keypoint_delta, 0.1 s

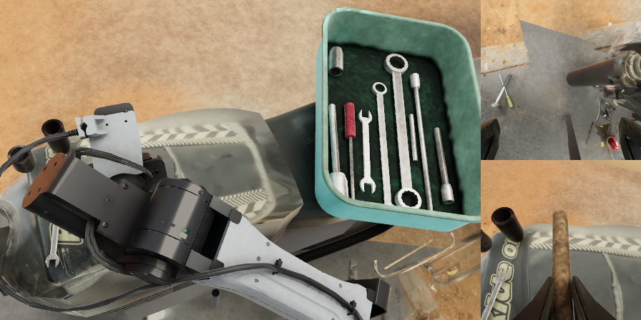R -89 534 264, -24 63 74, 95 -2 32, 16. L -410 583 118, -13 89 44, 97 2 25, 98. Camera 752, 12 88 46, 99 -13 0

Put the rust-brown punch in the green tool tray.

R498504501517499506486500495 L500500500500500500501500500
